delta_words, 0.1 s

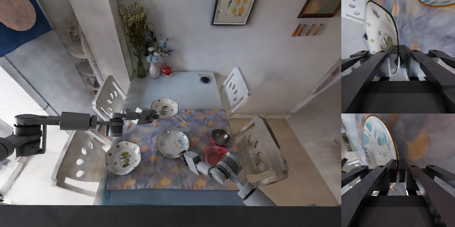R 58 832 380, -34 75 57, 38 66 -65, 4. L -104 756 621, 41 71 56, -42 70 -58, 4. Base. Camera 888, -1 76 65, 100 1 0

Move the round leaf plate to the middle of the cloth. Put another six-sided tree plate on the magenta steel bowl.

R left 1 down 1 tipaway 0 close 4 L close 4 B500500500
